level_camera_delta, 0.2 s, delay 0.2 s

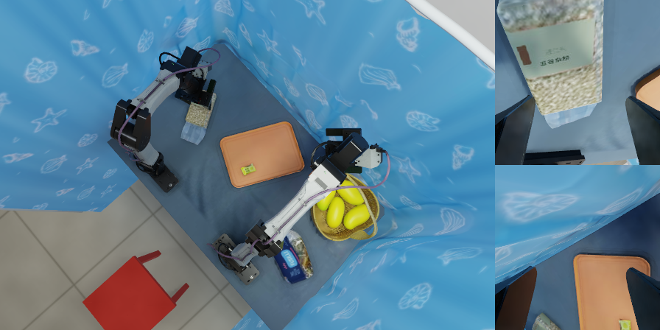R 282 1078 232, 45 75 49, 13 49 -86, 86. L -186 1275 432, 28 96 2, 90 -26 -36, 86. Camera 1356, 0 99 15, 100 0 0

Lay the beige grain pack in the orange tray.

R500500500500500500501 L492501517505497494501
